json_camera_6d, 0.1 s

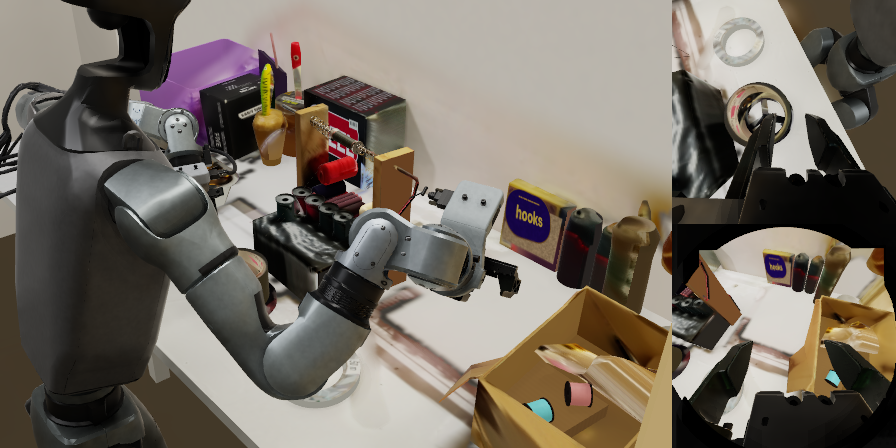R 156 56 877, 38 14 91, 86 30 -41, 82. L -191 35 1088, 19 97 -12, -96 16 -23, 32. Camera 708, 0 -85 -53
{"right": {"position": [0.156, 0.056, 0.877], "rotation": [0.330, -0.944, 0.001, 0.862, 0.302, -0.407], "gripper": 0.082}, "left": {"position": [-0.191, 0.035, 1.088], "rotation": [0.209, -0.156, -0.965, -0.959, 0.162, -0.234], "gripper": 0.032}}

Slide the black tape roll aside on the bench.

{"right": {"position": [0.156, 0.056, 0.877], "rotation": [0.330, -0.944, 0.001, 0.862, 0.301, -0.407], "gripper": 0.082}, "left": {"position": [-0.188, 0.037, 1.088], "rotation": [0.196, -0.135, -0.971, -0.966, 0.145, -0.215], "gripper": 0.031}}
